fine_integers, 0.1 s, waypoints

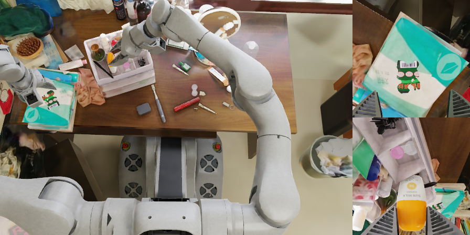R 578 216 245, 2 62 -78, -100 1 -2, 41. L 468 498 158, 15 9 -98, -50 87 0, 101. Camera -13 -10 1306, 32 -1 -95, 1 -100 1
57808,21636,24452,-18269,18240,6206,4087,46769,49828,15780,-7687,28712,710,10137

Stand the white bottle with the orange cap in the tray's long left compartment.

57681,21483,22909,-18115,18194,6488,3562,46736,49900,15787,-7773,28679,760,10270
